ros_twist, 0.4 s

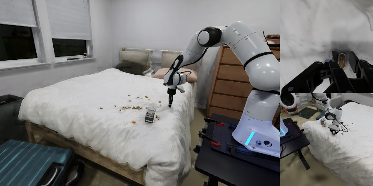R 532 -320 36, 0 0 -100, -40 92 0, 27. Camera 172 800 564, 49 -80 -35, -84 -53 4

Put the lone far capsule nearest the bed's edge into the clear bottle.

twist: {linear: {x: 0.000, y: 0.002, z: 0.008}, angular: {x: 0.01, y: 0.00, z: -0.01}}
gripper: {position: 0.000}
